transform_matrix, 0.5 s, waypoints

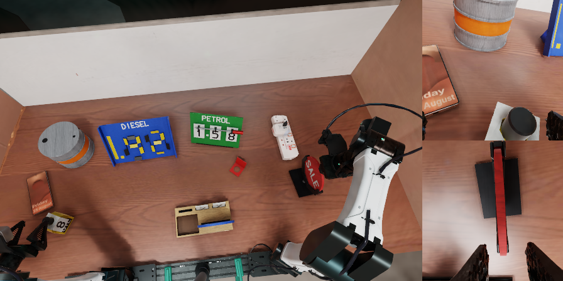R 245 -422 194, 16 1 -99, 5 -100 0, 30. L 190 530 118, 93 -16 -34, -10 -98 18, 86. Camera 49 -50 878, 45 -3 -89, -10 -99 -2
right matrix: 0.986 0.049 0.160 0.245 0.048 -0.999 0.006 -0.422 0.160 0.002 -0.987 0.194; gripper: 0.030
left matrix: 0.359 -0.102 0.928 0.190 0.132 -0.978 -0.159 0.530 0.924 0.179 -0.338 0.118; gripper: 0.086

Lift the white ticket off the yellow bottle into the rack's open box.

right matrix: 0.986 0.048 0.161 0.245 0.048 -0.999 0.006 -0.422 0.161 0.002 -0.987 0.194
left matrix: 0.311 -0.086 0.946 0.175 0.007 -0.996 -0.093 0.550 0.950 0.036 -0.309 0.084; gripper: 0.087
